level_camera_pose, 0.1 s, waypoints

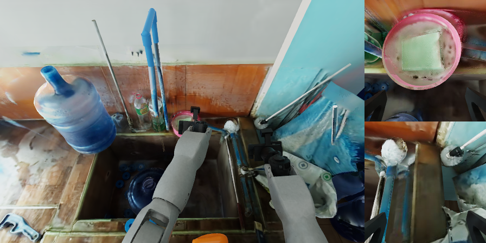R 349 726 423, 9 61 79, 99 -16 1, 89. L 30 761 554, -16 76 63, 98 18 4, 89. Base. Camera 897, -1 79 61, 100 2 0
R587681356509561579599484501089 L507690389484576563598518504089 B500500500

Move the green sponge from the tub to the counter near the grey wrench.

L508695399487576564599513504089 B500501500
